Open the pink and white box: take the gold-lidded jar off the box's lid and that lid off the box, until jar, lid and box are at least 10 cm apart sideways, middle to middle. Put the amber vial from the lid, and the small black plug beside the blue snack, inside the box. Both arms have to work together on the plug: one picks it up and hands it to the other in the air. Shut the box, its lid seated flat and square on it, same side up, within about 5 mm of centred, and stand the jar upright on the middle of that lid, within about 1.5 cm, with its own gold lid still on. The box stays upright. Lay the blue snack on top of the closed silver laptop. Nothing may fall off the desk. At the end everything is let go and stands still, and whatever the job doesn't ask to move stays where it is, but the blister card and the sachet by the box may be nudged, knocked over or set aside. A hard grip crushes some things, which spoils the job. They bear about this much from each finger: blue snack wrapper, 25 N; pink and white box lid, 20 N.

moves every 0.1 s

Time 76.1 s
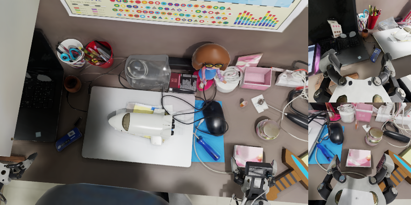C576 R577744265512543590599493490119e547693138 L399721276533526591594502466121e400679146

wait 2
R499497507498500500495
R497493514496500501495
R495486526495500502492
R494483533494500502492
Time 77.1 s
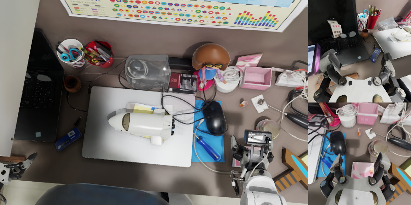C576 R575738282511559580599497489101e557707155 L399721276533526591594502466121e400679146

R498491535495500502492
R500499536492500502492
R501499536494500501492
R502500531495500501492
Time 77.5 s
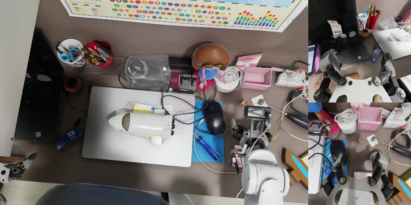C576 R574738294509566574599498489092e563715171 L399721276533526591594502466121e400679146

R502504525495500502492
R503503521496500501492
R502503517497500501492
R502503514498500501492
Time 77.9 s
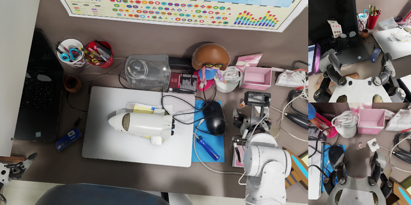C576 R575740302508571570599499490081e567717183 L399721276533526591594502466121e400679146

R501502508499500500492
R501501506498500500492
R501502507498501500492
R502501509499501500492
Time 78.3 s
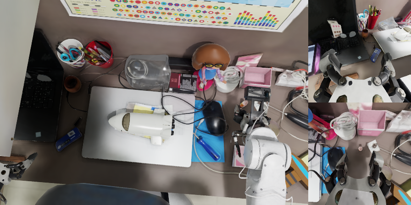C576 R576741305508573568599500489069e567717188 L399721276533526591594502466121e400679146

R501502508498500501492
R501502507498500501492
R501501505499500500492
R500501503500500500492e507497502
